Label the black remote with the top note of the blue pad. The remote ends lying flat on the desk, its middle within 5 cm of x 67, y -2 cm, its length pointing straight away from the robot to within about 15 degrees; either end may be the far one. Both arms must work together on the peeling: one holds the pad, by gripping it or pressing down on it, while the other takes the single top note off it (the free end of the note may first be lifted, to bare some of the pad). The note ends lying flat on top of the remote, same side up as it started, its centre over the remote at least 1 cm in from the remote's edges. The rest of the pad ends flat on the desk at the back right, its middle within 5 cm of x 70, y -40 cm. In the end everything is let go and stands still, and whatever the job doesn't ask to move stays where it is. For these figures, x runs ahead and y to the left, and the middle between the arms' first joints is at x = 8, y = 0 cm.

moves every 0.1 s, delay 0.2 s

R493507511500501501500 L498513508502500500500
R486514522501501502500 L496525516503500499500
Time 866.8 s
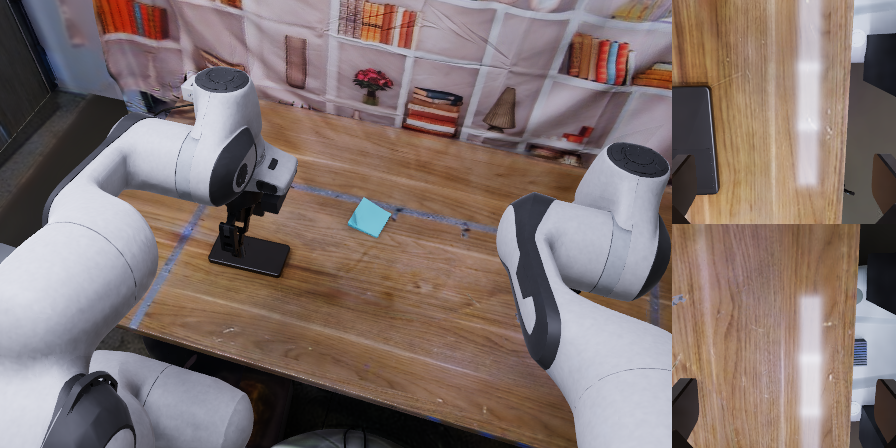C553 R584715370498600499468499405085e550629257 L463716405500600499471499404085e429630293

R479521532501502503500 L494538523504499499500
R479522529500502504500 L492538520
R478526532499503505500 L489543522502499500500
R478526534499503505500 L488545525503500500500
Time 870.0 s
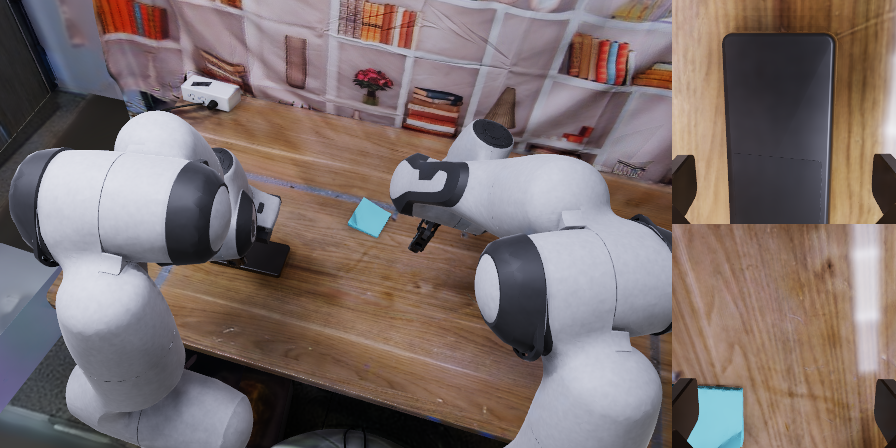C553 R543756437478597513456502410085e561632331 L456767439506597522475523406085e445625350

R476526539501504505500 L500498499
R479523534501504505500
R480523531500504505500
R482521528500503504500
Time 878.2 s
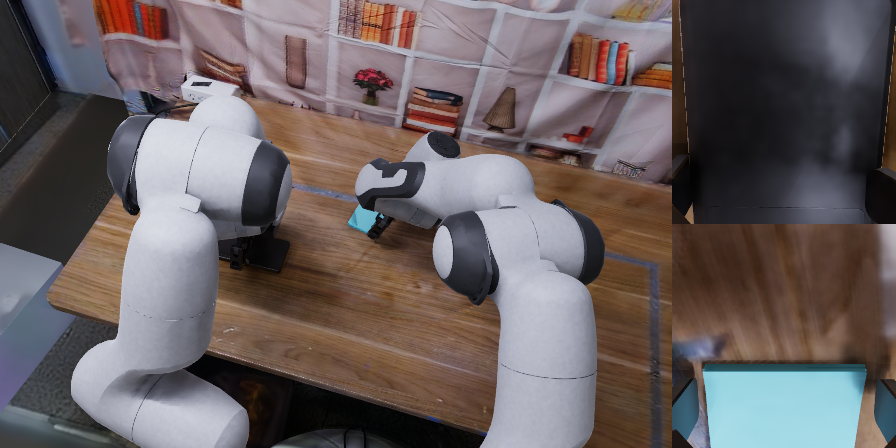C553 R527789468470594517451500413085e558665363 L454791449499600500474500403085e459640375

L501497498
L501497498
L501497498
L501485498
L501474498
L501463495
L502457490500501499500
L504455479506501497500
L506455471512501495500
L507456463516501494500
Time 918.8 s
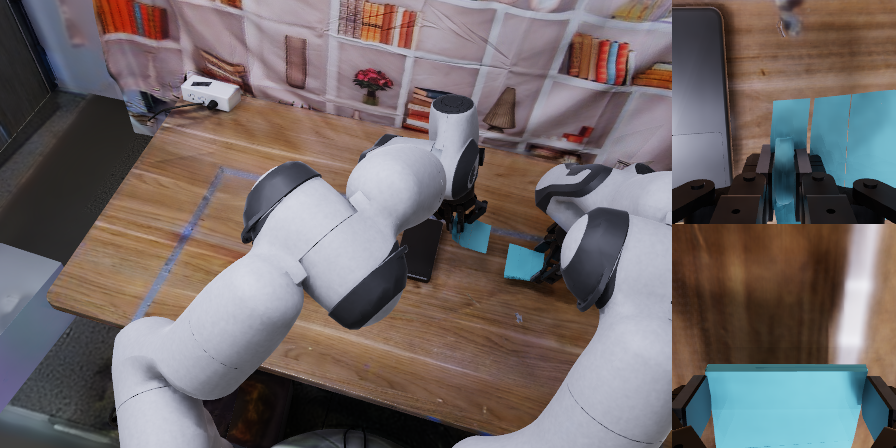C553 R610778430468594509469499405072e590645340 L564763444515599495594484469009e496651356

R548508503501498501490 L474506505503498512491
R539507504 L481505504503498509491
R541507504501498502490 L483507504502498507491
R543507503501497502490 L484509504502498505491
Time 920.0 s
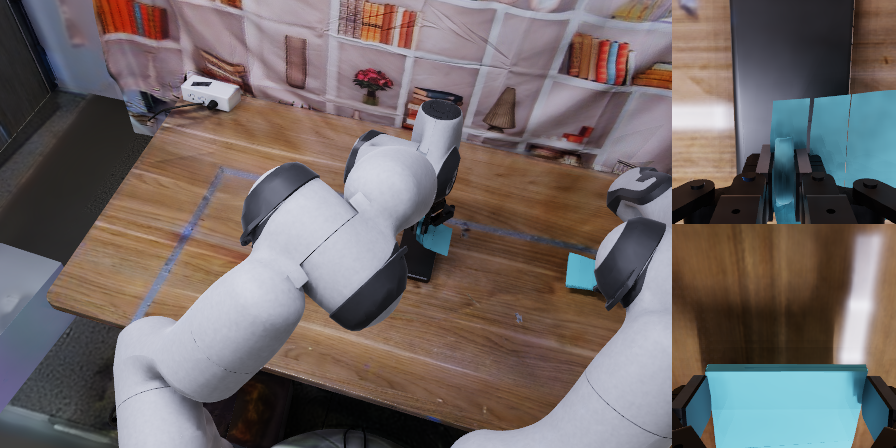C553 R642781425468594509469499405072e602654341 L545769447500600498596500472009e496650355

R508515508 L495531510
R507511508 L500531510
R507508508 L503530510
R507506507 L505530510
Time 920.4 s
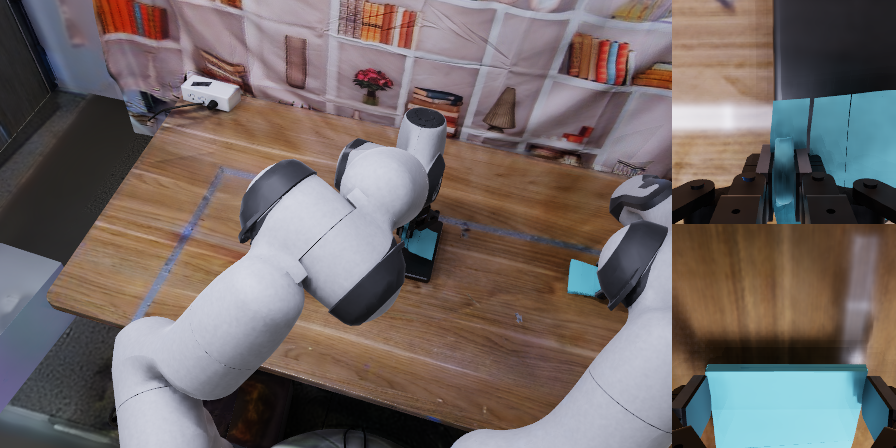C553 R643786425467594509469498405072e605658342 L539774448499600498596501471009e496651357

R507506507502498500514 L506524510
R507505507502498500513 L507519509
R507505507502498500513 L509514509
R507505507502498500507 L509511509
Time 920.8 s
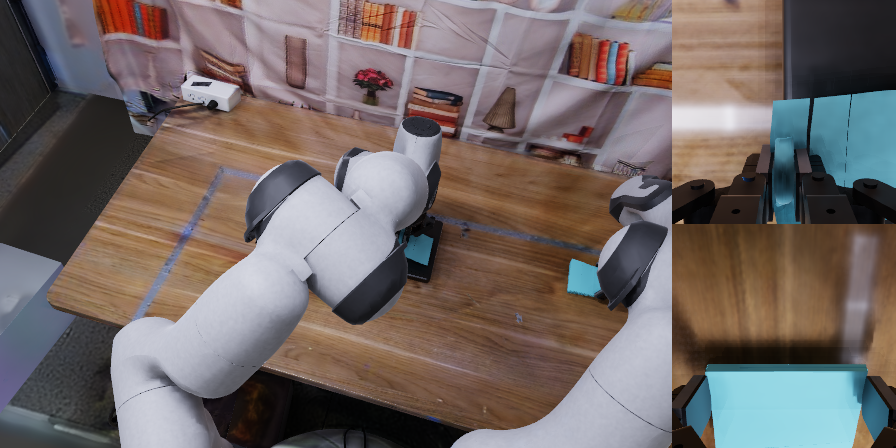C553 R643787425467594509469498405075e605658342 L537779449498600498596501471009e497653358

R506506506 L510510509
R505505504 L509510509
R503503502 L508510509
R501501501 L506508508
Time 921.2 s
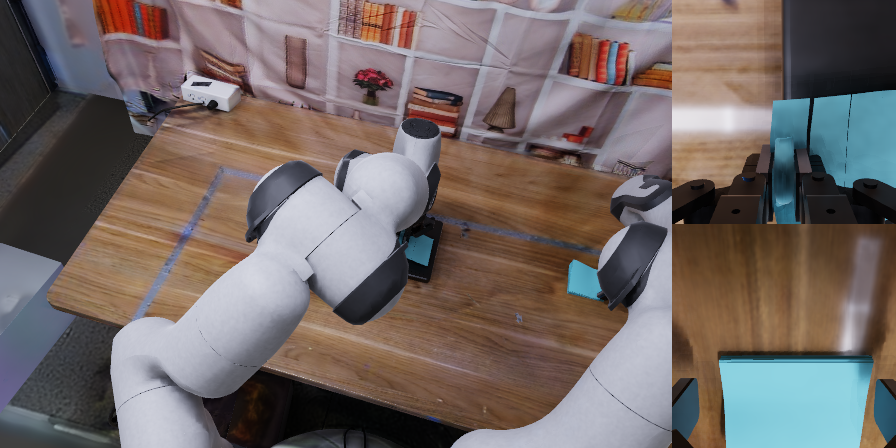C553 R645787426468594509471500404085e605660343 L538780449499600499596501471009e497654359

R499498501 L505505506
R498497500 L503502504
R498497500 L502499502
R498498499 L501498500500500500525
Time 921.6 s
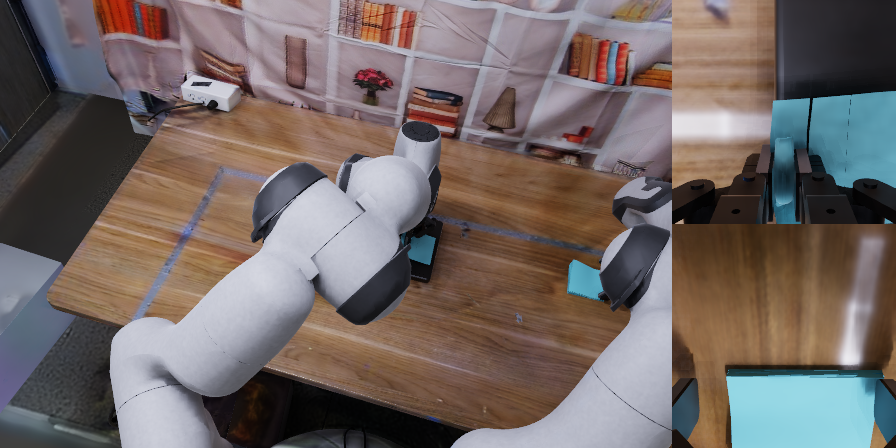C553 R646789427467594510471500404085e607661343 L539783451500600500596500472009e498656360

R498498498 L500497499500500500525
R499498498 L499498498500500500525
R499498498 L498498498499500500515
R499498498 L498498498
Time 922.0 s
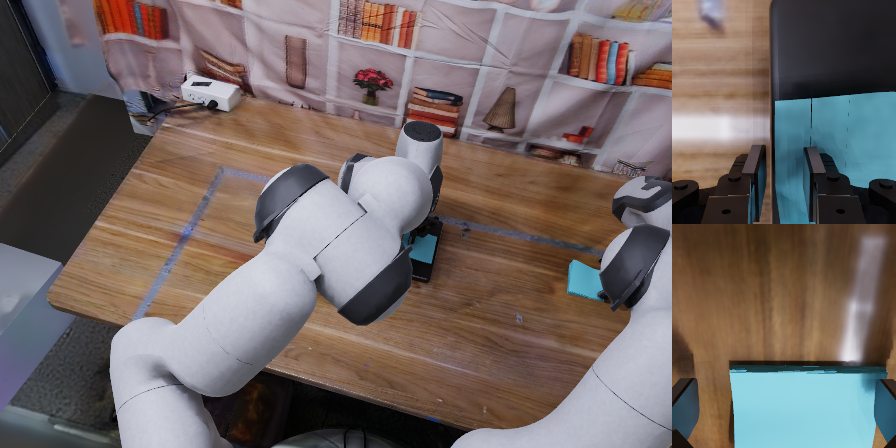C553 R646788427467594510471500404085e607661343 L540783451500600500596500471025e499657360

R499498498 L498498498
R499498498 L499498497
R499498498 L499498497
R499498498 L499498497
R499499498 L499498497
R499499498 L499498497
R499500498 L499498498
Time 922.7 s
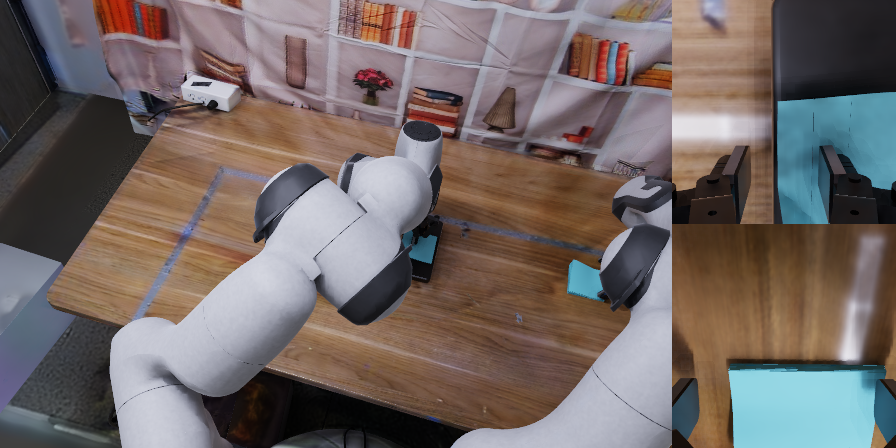C553 R645788427467594510471500404085e607661343 L540783451500600500596500472034e499657360

R499500498 L500498498
R499500498 L500498499
R503490497 L500484499
R507480496 L500471499
R510464496 L502455498500500500518
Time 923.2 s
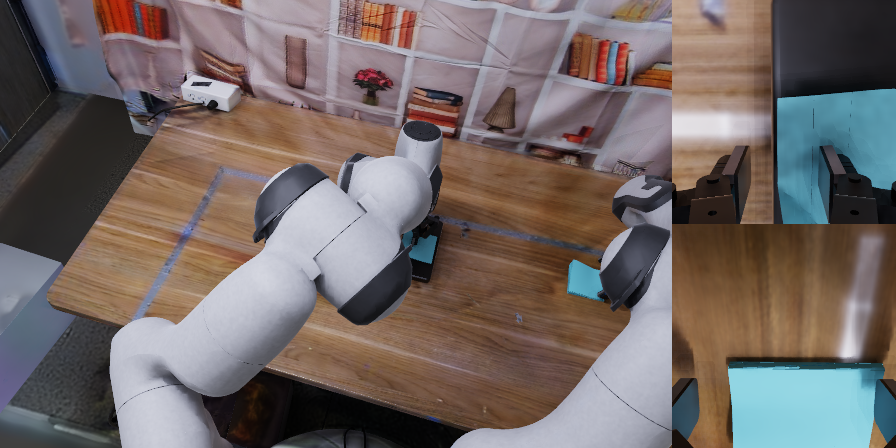C553 R645788427467594510472500404085e606660343 L540783451500600500596500471034e498656360

R512451496 L503444498501500501518
R512437496 L507436496501500502540
R512429497 L511432493502499503537
R508448498 L509452494502499503533
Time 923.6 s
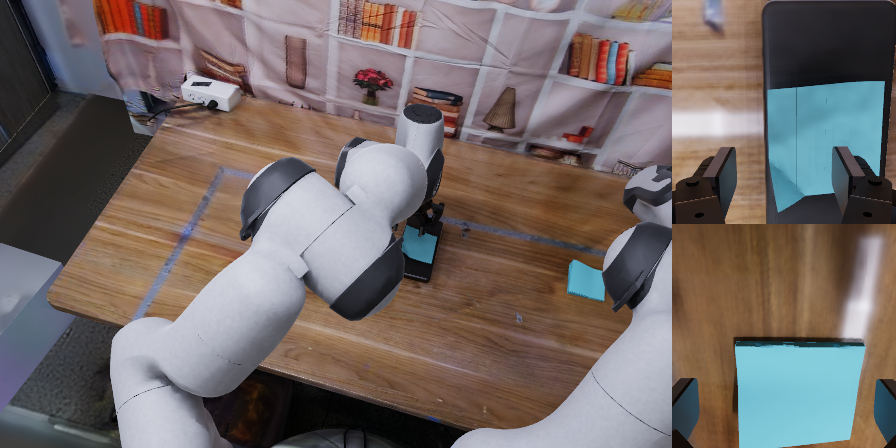C553 R648778426467594510472500404085e605656340 L542771451503600498595497470050e495651358

R505470500 L504473496502498504522
R503492502 L499493498502498504510
R501506502 L495504501502498505500
R501510502 L495506502502498505500
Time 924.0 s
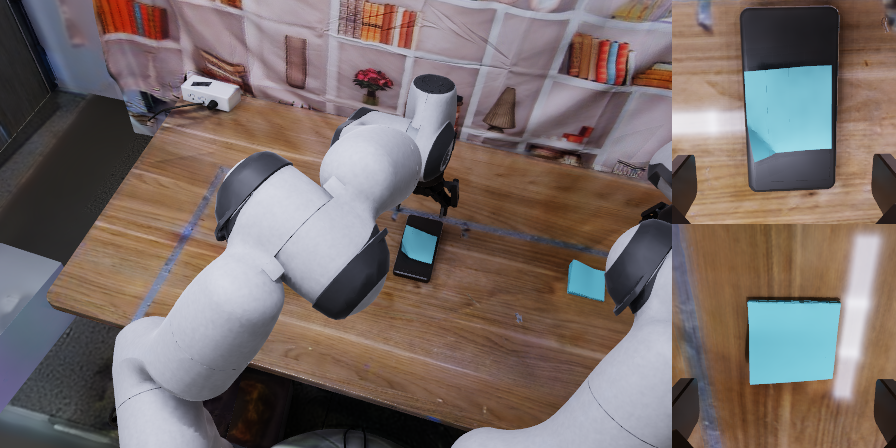C553 R650761425467594510472501404085e602649335 L545755449504600498595495469085e490644355

R502508503 L495506502502498505500
R503505504 L496506502502498504500
R504501505 L498505502502499503500
R504499506 L499504502502499502500
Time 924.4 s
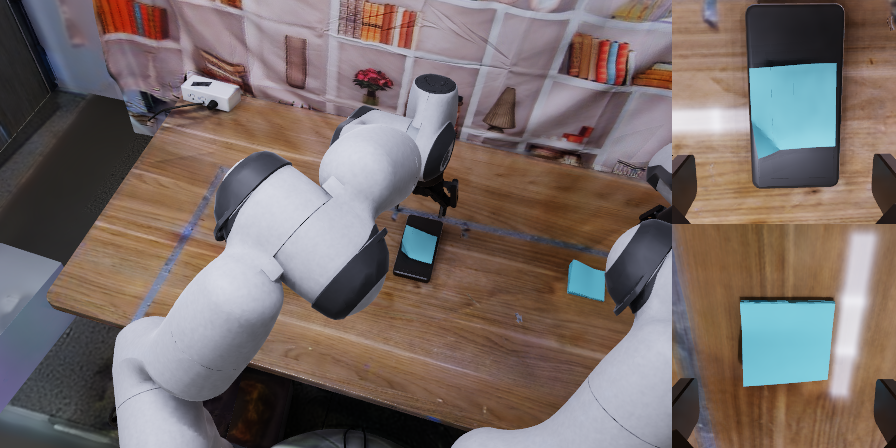C553 R649763424466594509472499404085e602649335 L544755449502600498595497470085e490644354

R504498506 L500502503
R503498505 L500501503
R502500503 L501500503
R500501502 L501499503
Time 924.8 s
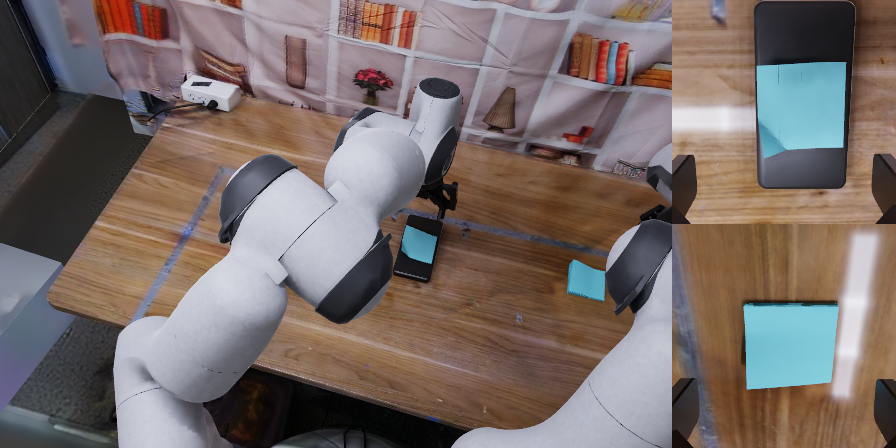C553 R650762425467594510471500404085e602650336 L544757449500600499596500471085e491645354

L501499502
hold
hold
hold
